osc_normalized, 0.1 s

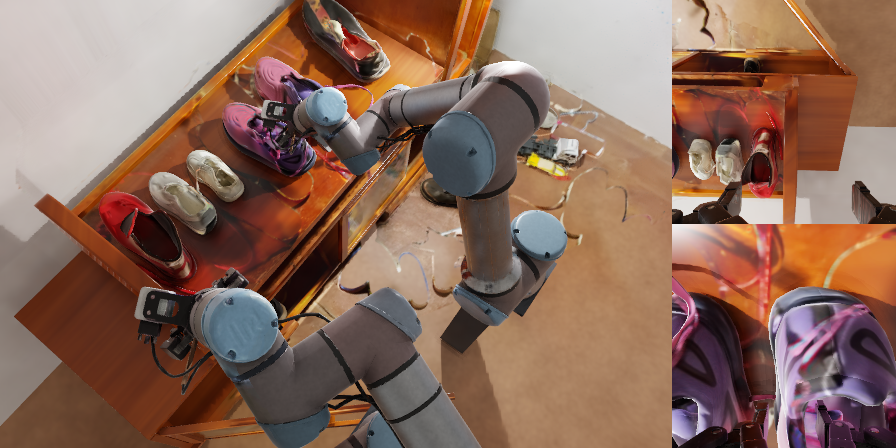R 635 -195 656, 51 -10 -85, 4 99 -10, 40. L 367 311 1001, 49 -1 -87, 0 100 -1, 88. Camera 45 376 1871, 25 -33 -91, -79 -61 0

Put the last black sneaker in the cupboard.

[-0.014, 0.002, 0.036, 0.000, 0.000, 0.000, 0.09, 0.000, 0.000, 0.000, 0.000, 0.000, 0.000, -1.00]
